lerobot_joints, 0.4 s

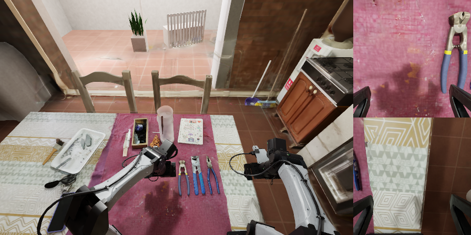R joints -18 71 60 -66 -4 -17, 233 -346 147, 24 0 -97, 0 -100 0, 98. L joints -37 93 73 -60 -6 -37, 271 99 118, 20 -2 -98, -1 -100 2, 97. Camera -47 29 855, 68 -2 -73, -4 -100 -1
{"right_j1.pos": -17.7, "right_j2.pos": 71.0, "right_j3.pos": 60.1, "right_j4.pos": -66.1, "right_j5.pos": -4.3, "right_j6.pos": -17.3, "right_grip.pos": 100, "left_j1.pos": -37.4, "left_j2.pos": 93.2, "left_j3.pos": 72.8, "left_j4.pos": -59.5, "left_j5.pos": -6.0, "left_j6.pos": -36.5, "left_grip.pos": 99}

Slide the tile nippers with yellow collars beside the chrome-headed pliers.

{"right_j1.pos": -17.7, "right_j2.pos": 71.0, "right_j3.pos": 60.1, "right_j4.pos": -66.1, "right_j5.pos": -4.3, "right_j6.pos": -17.3, "right_grip.pos": 100, "left_j1.pos": -34.1, "left_j2.pos": 86.8, "left_j3.pos": 69.0, "left_j4.pos": -59.8, "left_j5.pos": -7.8, "left_j6.pos": -33.2, "left_grip.pos": 100}
